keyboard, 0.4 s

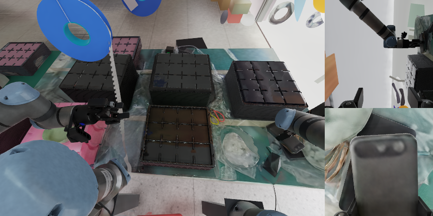R 606 716 261, 0 100 0, -90 0 -43, 77. L -155 403 250, 100 -6 6, 6 100 0, 65. Camera 764, -4 84 54, 100 5 0

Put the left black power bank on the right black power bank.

R> d15 f3 s11 e10 x40
